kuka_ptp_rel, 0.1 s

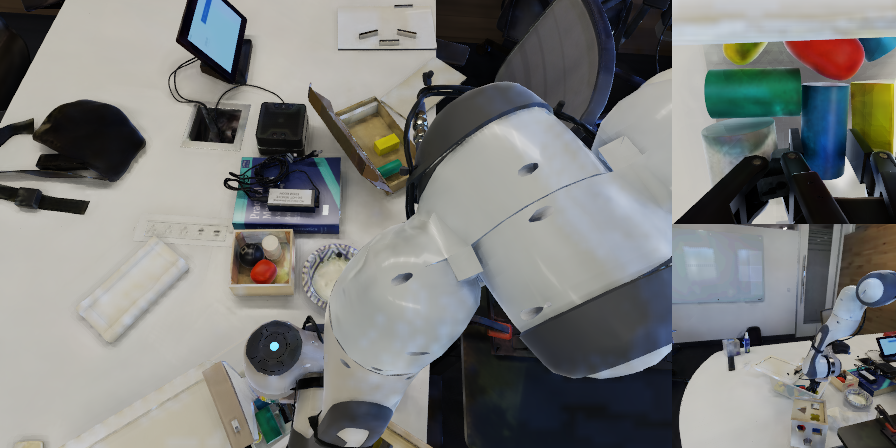R joints 29 56 -3 -113 31 176 143, 531 216 19, 12 7 -99, 54 -84 0, 36. Camera 407 298 914, 3 -45 -89, -100 -7 0

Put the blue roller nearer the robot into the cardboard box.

GRIP(32.7)
